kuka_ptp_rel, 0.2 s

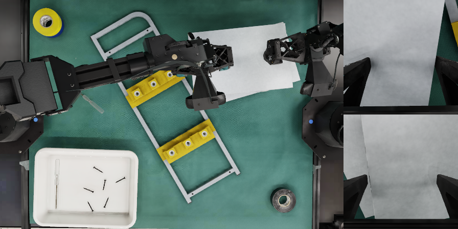R joints -52 -14 48 16 49 -160, 181 -278 96, -4 23 -97, -12 96 23, 70. L joints 16 40 -27 -1 66 98, 157 -77 78, 3 -19 -98, -15 97 -19, 70. Camera 33 20 884, -2 -2 -100, 2 -100 2

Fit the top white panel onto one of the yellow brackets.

R: PTP_REL {A1 2.98, A2 4.39, A3 -4.68, A4 -0.01, A5 0.14, A6 1.27}
R: GRIP(69.7)
L: PTP_REL {A1 0.54, A2 -4.78, A3 8.15, A4 0.35, A5 -3.42, A6 -1.71}
